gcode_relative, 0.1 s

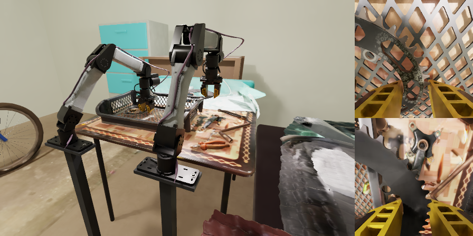R 411 -264 158, 13 0 -99, 7 -100 1, 33. L 418 116 27, 0 -1 -100, -1 -100 1, 34. Camera -414 -449 373, 85 37 -37, 40 -92 -1

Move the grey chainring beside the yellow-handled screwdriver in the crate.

T1 G91 G1 X0.0 Y0.0 Z0.0 A0.0 B0.0 C0.0 S0.0
T2 G91 G1 X-0.1 Y-0.1 Z-0.4 A0.0 B0.0 C0.0 S0.0
